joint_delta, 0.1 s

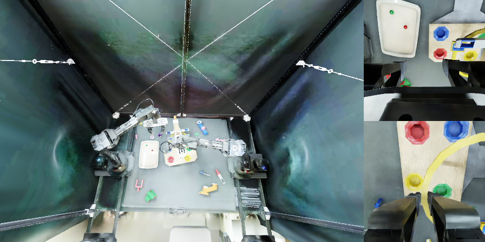R joints -9 25 -27 1 92 -20, 70 3 188, -2 -1 -100, 98 20 -2, 7. L joints 36 3 -10 -13 103 -69, 158 166 272, -24 -3 -97, 19 -98 -2, 53. Camera -218 19 1240, 44 -2 -90, 1 -100 2

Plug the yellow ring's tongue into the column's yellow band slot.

R498498495499501498493 L500500500500500500501
